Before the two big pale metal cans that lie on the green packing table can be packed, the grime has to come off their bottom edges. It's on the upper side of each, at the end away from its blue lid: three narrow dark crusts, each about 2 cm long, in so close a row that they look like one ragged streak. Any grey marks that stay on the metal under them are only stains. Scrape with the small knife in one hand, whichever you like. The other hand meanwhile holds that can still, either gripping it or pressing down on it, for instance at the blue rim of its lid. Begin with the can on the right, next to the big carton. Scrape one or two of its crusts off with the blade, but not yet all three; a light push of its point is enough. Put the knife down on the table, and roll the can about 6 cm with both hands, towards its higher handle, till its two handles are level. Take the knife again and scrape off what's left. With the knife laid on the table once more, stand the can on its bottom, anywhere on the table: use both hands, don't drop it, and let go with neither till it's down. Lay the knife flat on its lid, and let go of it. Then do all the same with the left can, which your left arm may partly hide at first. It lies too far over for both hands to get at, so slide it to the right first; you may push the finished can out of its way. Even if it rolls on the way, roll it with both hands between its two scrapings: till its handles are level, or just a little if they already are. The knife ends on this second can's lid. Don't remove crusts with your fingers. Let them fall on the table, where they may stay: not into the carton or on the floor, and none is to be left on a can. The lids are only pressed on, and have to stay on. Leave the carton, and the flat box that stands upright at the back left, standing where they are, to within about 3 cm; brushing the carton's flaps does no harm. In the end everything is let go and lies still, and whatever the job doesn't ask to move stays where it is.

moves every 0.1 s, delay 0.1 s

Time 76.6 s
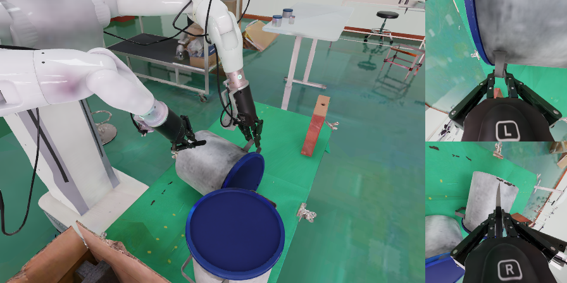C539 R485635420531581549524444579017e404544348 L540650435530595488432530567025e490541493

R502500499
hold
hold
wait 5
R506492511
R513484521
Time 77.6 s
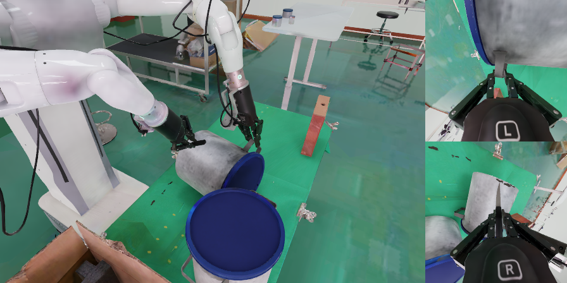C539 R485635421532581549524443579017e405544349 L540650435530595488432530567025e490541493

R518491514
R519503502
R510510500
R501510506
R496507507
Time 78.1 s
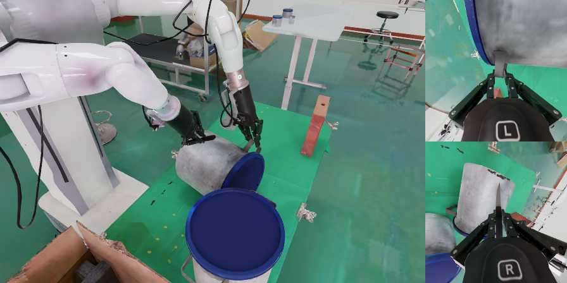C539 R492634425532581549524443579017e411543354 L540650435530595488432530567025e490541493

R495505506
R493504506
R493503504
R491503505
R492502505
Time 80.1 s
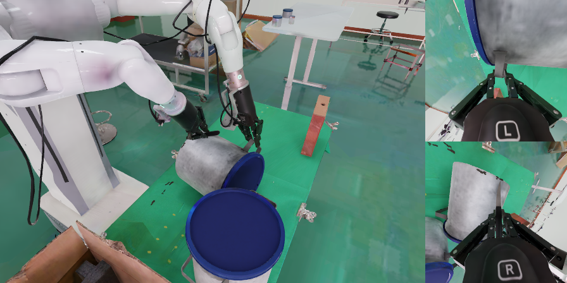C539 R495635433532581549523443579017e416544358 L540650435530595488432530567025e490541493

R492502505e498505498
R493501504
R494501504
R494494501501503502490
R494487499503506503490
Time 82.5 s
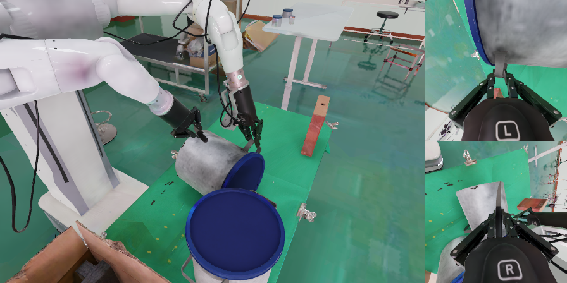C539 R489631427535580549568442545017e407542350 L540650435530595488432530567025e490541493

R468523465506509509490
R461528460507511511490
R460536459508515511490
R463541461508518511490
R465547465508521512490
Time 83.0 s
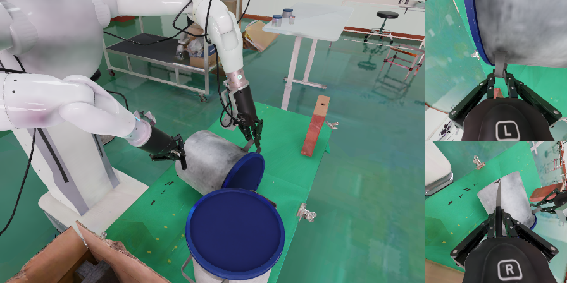C539 R473645410532579552583450524017e391550341 L540650435530595488432530567025e490541493

R469550467509524511490
R473555473509527512490e462533498
R475559476510529514490
R482561484510530513490
R485564488511533514490
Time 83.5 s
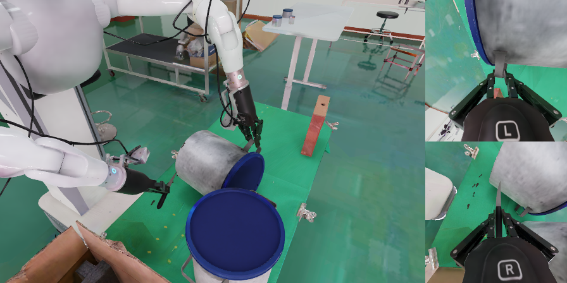C539 R460672395539579548592471473017e374565339 L540650435530595488432530567025e490541493

R488561495509529513490
R491556499509526512490
R496541503505514506490
R498530505502505503490
R502517505
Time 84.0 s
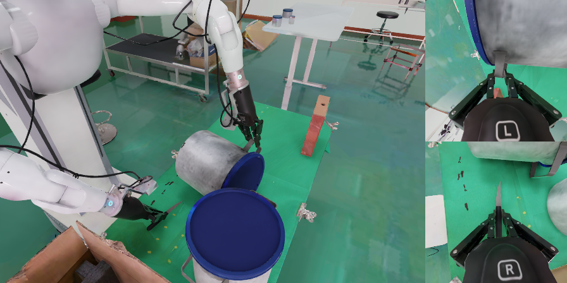C539 R455699391543581540575492435017e371579345 L540650435530595488432530567025e490541493

R500509506
R499505505
R499504504
R500502504501499500528
R499501504501499500528
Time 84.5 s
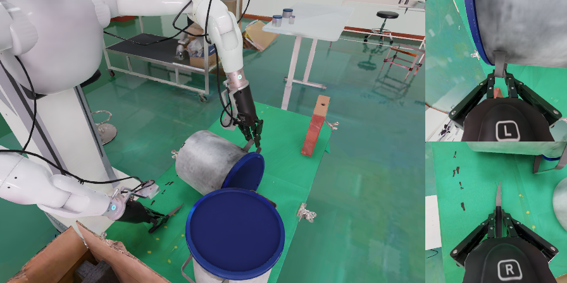C539 R456703391543581540575492434019e372582348 L540650435530595488432530567025e490541493

R499500503501500500523
R498501503501500500507
R499501503
R499501502
R500500502
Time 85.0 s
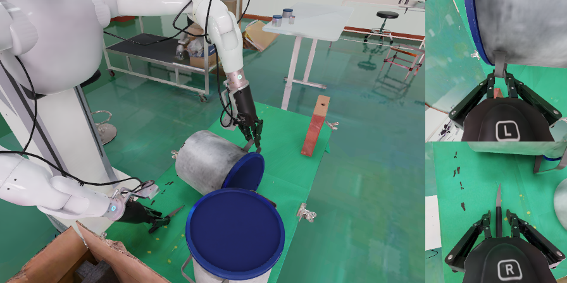C539 R456703392543580541575493434044e372583349 L540650435530595488432530567025e490541493

hold
hold
R502485500
R505469499
R528467487496498498500
R547472480493497496500
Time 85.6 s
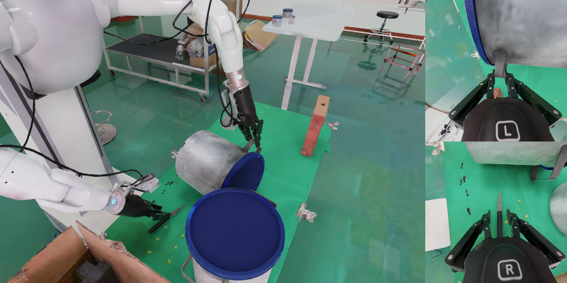C539 R458696393543580542575494435044e374578346 L540650435530595488432530567025e490541493

R558471485494499496500
R557472489495501498500
R555482495494506498500
R554491502493511498500
R537497507494507498500
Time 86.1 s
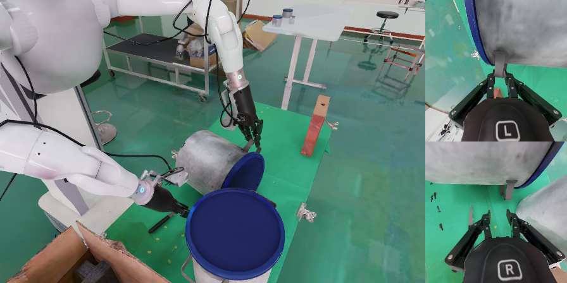C539 R484685386548583530569486429044e391569347 L540650435530595488432530567025e490541493

R527496505494503497500
R512498502496500499500
R504498502498498499500e499504501
R502499499e495506499
R499501498
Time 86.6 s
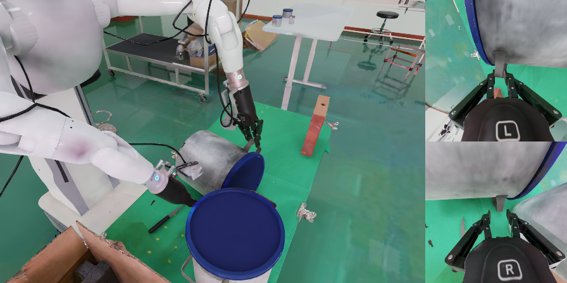C539 R493684388551583522565480427044e401565351 L540650435530595488432530567025e490541493

R499500498
hold
hold
hold
hold
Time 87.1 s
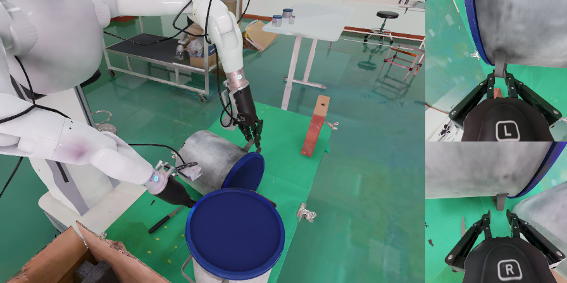C539 R493685387551583522565480426044e401566351 L540650435530595488432530567025e490541493

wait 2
R505507501
R509514502501499501500
R509519508
R509519511502502500500
R508518512
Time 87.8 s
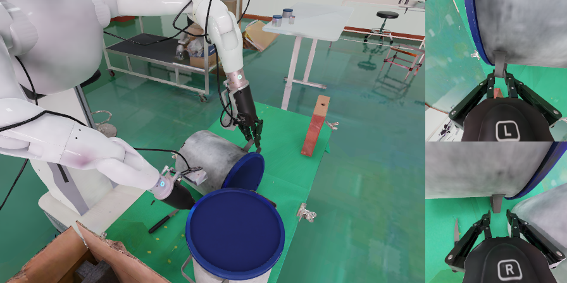C539 R497689387551583522565480427044e403571356 L540650435530595488432530567025e490541493

R507516509
R504508507501500501460
R499503507501500501460
R499501503500500500468
R501500500500500500476
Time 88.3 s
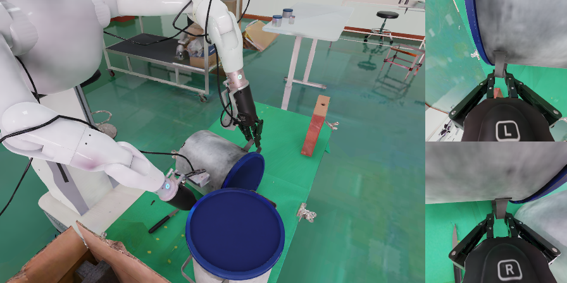C539 R499694389551583522565481426025e404576361 L541650435530595488432530567025e490541493

R501500500500499500476
R501500500500500500476
R502497501 L503503504
R503493502 L507506508
R505489504 L512510514
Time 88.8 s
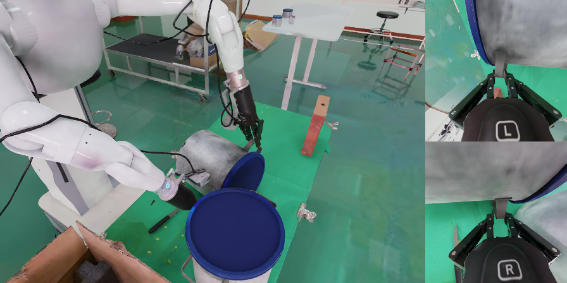C539 R499694390550584522565481426025e405575361 L541651436530595488432530567024e490542494

R507486504499499499490 L514513518
R509484504 L514516520
R510483505e503494499 L514517521
R511482506500498499490e503495500 L514518521501498500490
R511481507 L514520522
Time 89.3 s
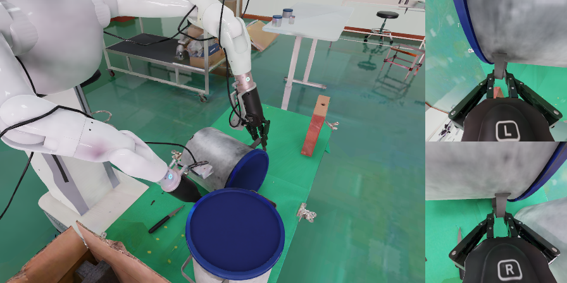C539 R501687393550584523566480427024e407570359 L549656443531594488432531566026e490546497

R511481508 L513521521
R512481509 L513521521
R512481510 L511520519
R512481510 L509520517500499501490
R511483511499498500490 L506520514
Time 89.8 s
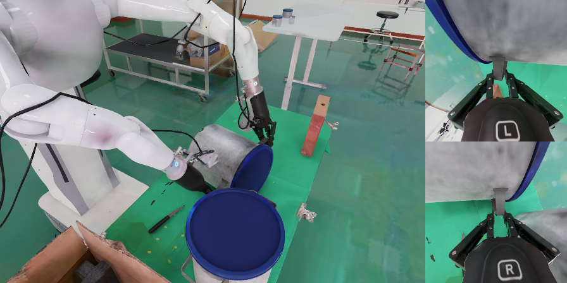C539 R506679397550583523566481427023e411565360 L558665453532594488431531566029e489551498

R511484511e506497505 L505519512
R510486510e504499504 L503516509501499501490
R509488509 L501514506
R505493506 L497510502
R503496504 L495507499
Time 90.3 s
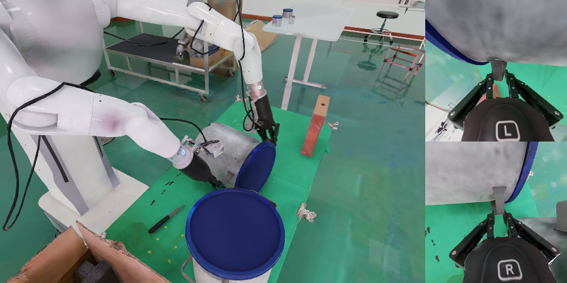C539 R510673401550584523567480428023e414562362 L563671458532594489430531565030e488555495

R502497503 L494505498
R502498503 L493505498
R502498503 L493505498
R502498503 L493505498
R502498503 L493505497
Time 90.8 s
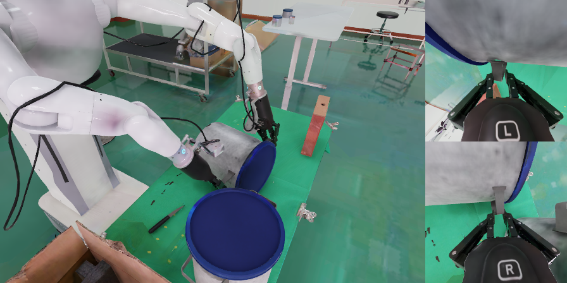C539 R510672401550584523567480428023e414562362 L563671459532594489430531564030e488555495

R502498503 L493505497
R502498503501499499527 L493505497
R502498503501499499527 L493505497
R500499502501500500522 L493505497
R497503499500500501506 L494504498
R497502499 L495504499
R498501500 L495504499
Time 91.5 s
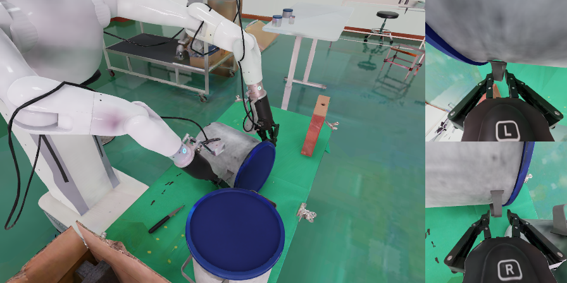C539 R511671402550583524567480429048e414562362 L562671458532594489430531565029e488555495

L495503499
R492489496 L495503499
R485477492 L495503499
R476480485497499503500 L496503500
R468490482495498507500 L497503500
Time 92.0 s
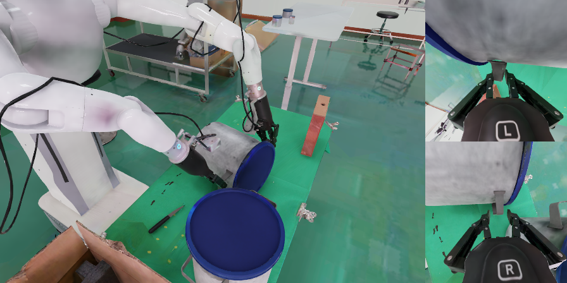C539 R506667402549584524568481429048e412558358 L562671458532594489430531565029e488556495

R458511486493496512500 L497502500
R453526489492495515500e506501507 L497502500
R449533493493496514500e504509507 L497502500
R450533495495498512500 L498502501
R447534492495499512500 L498502501
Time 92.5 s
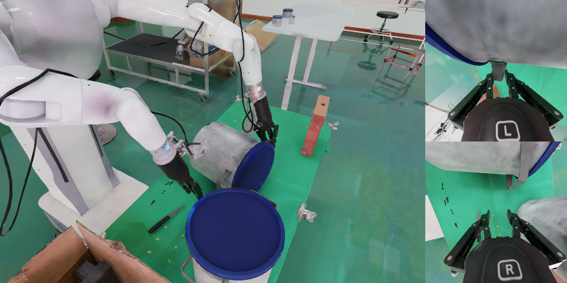C539 R483676395528595516575489435048e412555357 L562672458532594489430531565029e488556495

R449533492496501511500 L498501501
R454530494496500510500 L499501501
R458528494496500509500 L499501501
R469521496498500507500e496518504 L499501501
R477515497498500505500e495517503
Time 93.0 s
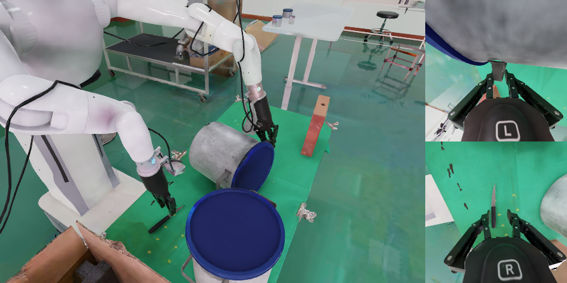C539 R459691391510599509576498435048e412560359 L561672458531594489430531565029e488556495

R490507498
R497502499
hold
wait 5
R501509500
R501519500
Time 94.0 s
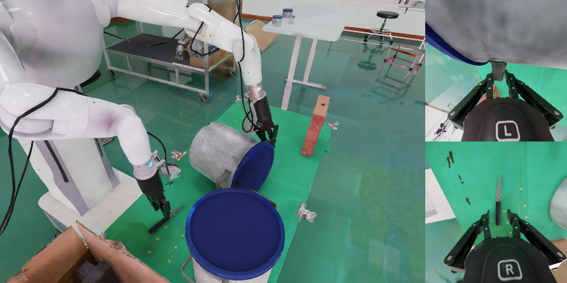C539 R455694390507599508575499434048e411565360 L561672458531594489430531565029e488556495

R499521503
R499518503
R501515502
R501513502
R500509503501501500484e497512505
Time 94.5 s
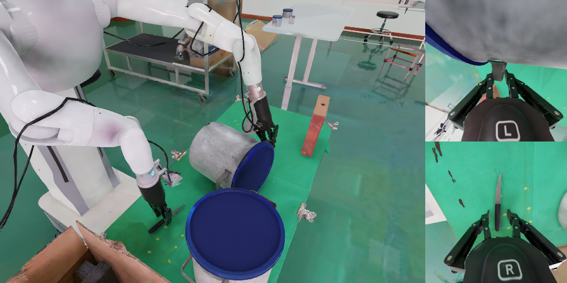C539 R455703390507599507575499434048e410570363 L561672458531594489430531565029e488556495

R499505503501501500485e496511503
R498503501500500501460
R498502499500500501465
R500500502500500500478
R500500502500500500484
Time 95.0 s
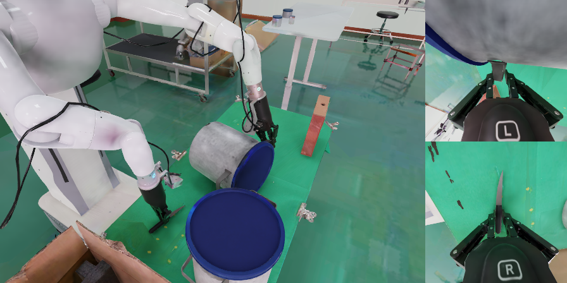C539 R455705391507599508575500434017e409573364 L561672458531594489430531565029e488556495

R500500501500500500484
R500500500500500500484
R500485503501499499490
R501469504501497498490
R510462510501485493490
R516463520503474488490
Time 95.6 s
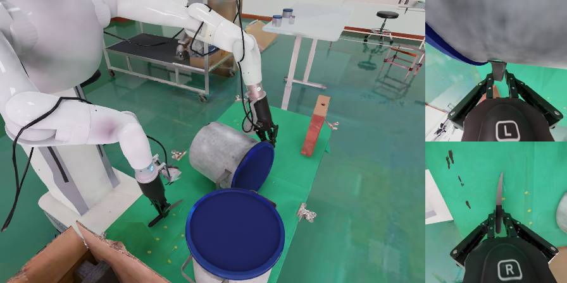C539 R456695395510599511582498442017e408569360 L561672458531594489430531565029e488556495

R517464528506470487490
R518463527506470487490
R519463529507471487490e487494487
R518464530507471487490e487499490
R516465530506473485490
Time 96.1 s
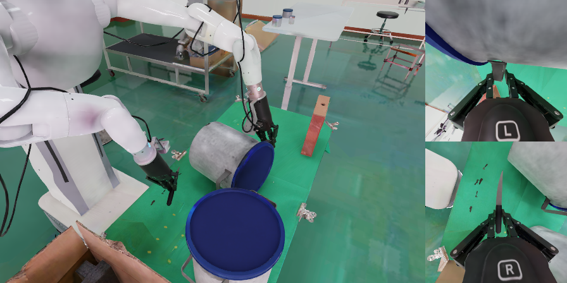C539 R465678410521593530598480492017e403563352 L561672458531594489430531565029e488556495

R516465532506472484490
R519463533504472482490
R523462533503474480490
R526462534501473477490
R527464533500474477490
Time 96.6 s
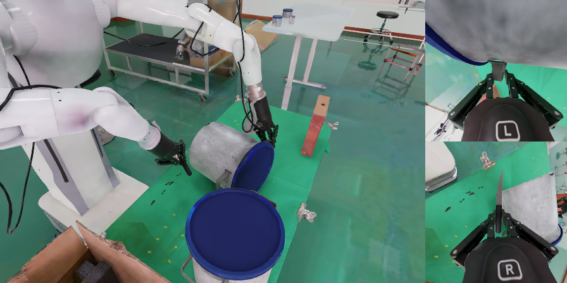C539 R474660427529582549576449541018e401563350 L561672458531594489430531565029e488556495

R527466535498475475490
R530466536498477474490
R530468534497478473490
R532469533498481472490
R531471532497483471490
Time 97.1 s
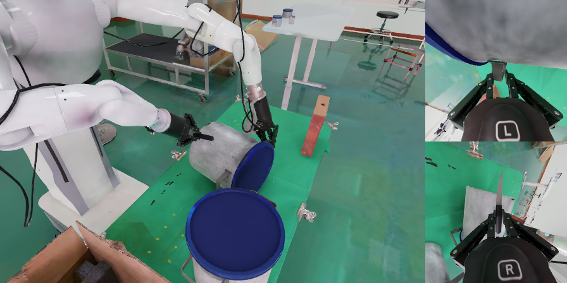C539 R490642444541568561518429568018e402566353 L561672458531594489430531565029e488556495

R530473531496485471490
R528474529495487472490
R527475527496489474490
R521481520496493480490
R515486516498496487490
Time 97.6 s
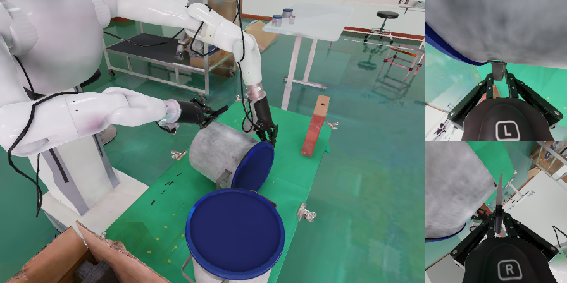C539 R504629458554550568464440572018e402575358 L561672458531594489430531565029e488556495

R507493509498497493490
R502497503
hold
R501498500
R501498500
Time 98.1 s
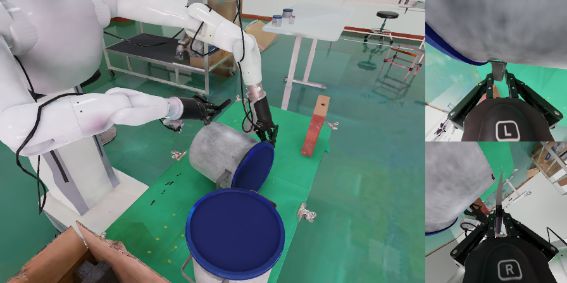C539 R507627461556546569457445572017e403577361 L561672458531594489430531565029e488556495

hold
hold
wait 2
R510498500
R519496499
R521495499
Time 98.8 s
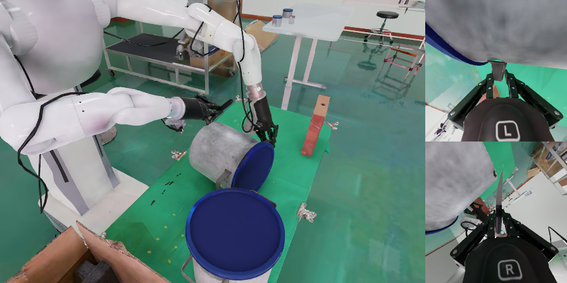C539 R510627460556546568457446572017e405577362 L561672458531594489430531565029e488556495

R519498499
R514503496
R510505495
R503509499
R498510503
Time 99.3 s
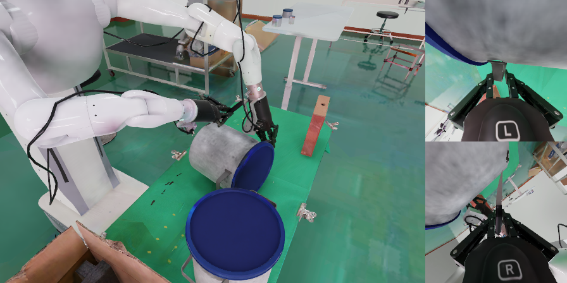C539 R518627457557546568457446572017e409577367 L561672458531594489430531565029e488556495

R494508507
R493505507
R492504507e497498494
R493504505e497496493
R493502505
